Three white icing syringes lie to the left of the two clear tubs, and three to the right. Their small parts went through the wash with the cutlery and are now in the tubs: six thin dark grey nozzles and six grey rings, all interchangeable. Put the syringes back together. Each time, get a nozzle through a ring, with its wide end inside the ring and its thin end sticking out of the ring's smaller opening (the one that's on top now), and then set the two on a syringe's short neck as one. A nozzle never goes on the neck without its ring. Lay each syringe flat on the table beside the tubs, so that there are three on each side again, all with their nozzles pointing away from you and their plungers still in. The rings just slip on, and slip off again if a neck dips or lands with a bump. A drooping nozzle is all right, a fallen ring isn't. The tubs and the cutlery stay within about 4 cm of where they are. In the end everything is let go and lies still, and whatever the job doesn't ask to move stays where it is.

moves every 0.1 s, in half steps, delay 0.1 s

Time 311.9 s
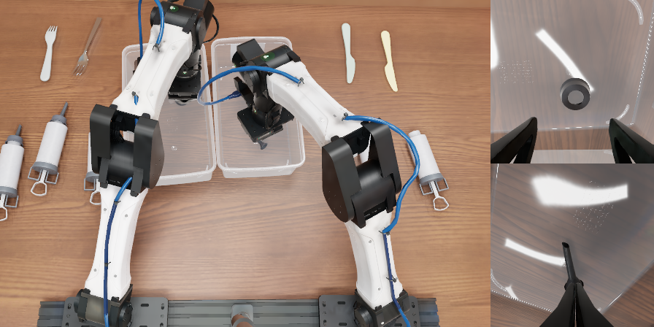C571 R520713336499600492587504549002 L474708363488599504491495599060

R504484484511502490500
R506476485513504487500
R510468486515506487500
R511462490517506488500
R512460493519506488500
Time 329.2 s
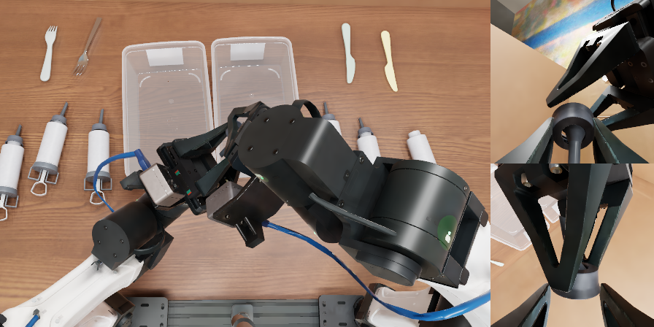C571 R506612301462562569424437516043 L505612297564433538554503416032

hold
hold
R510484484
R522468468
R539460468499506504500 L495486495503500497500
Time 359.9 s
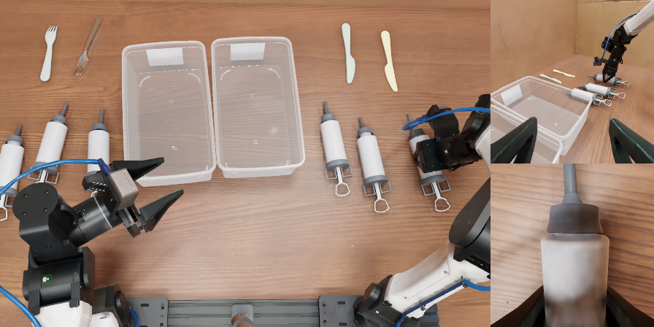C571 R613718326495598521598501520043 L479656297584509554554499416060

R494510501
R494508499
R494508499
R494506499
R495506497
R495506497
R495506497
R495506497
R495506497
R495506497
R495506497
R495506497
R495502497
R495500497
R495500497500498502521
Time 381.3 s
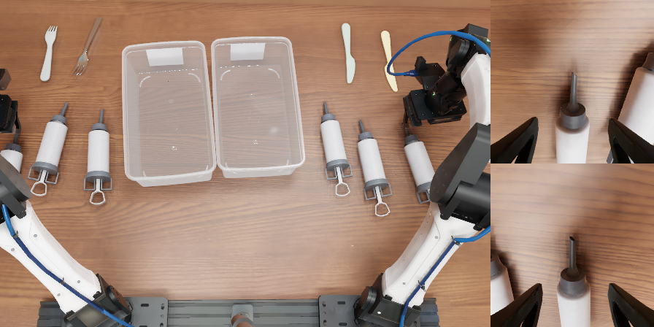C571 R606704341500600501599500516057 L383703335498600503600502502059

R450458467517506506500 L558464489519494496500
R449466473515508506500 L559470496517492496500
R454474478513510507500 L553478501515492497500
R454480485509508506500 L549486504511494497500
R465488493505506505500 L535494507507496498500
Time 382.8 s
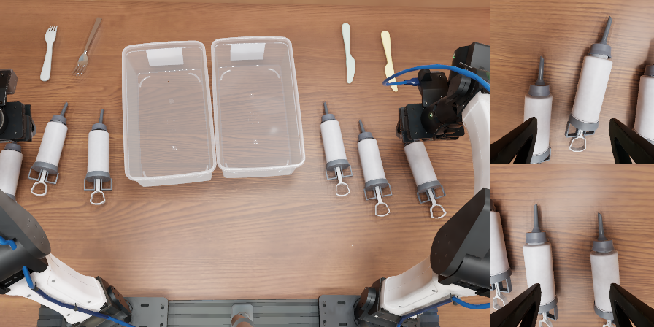C571 R596692331499598518600500508059 L397691329496597523600502509060

R485502504 L510504511
R485502504 L510504511
R485502503 L508504510
R487502503 L505504505
R493502502 L501504502
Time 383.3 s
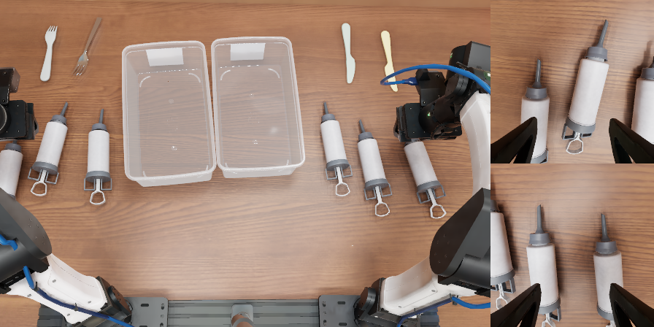C571 R594692331498598518600501507059 L398691330496597524600502509060

L500504502
L500504502
hold
hold
L500504500
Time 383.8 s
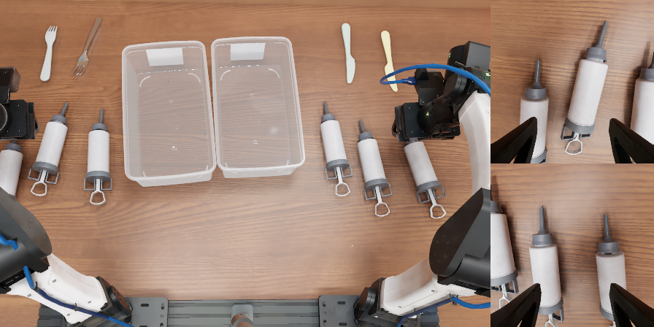C571 R593692331497598519600501507059 L398691330496597524600501509060

hold
hold
hold
hold
hold
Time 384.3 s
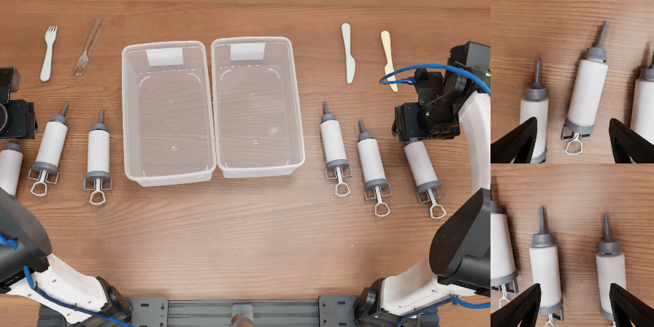C571 R593692331497598519600501507059 L398691331496597524600502509060

hold
hold
hold
hold
hold
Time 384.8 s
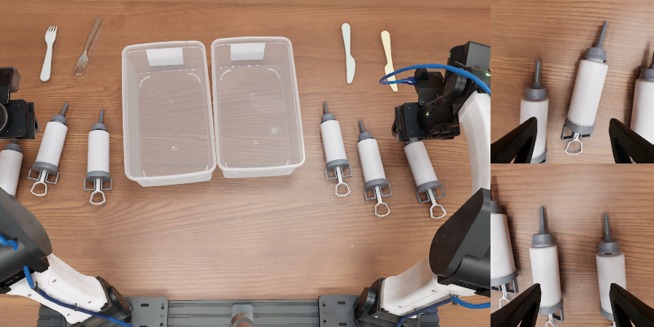C571 R593692331497598519600501507059 L398691331496597524600502509060

done
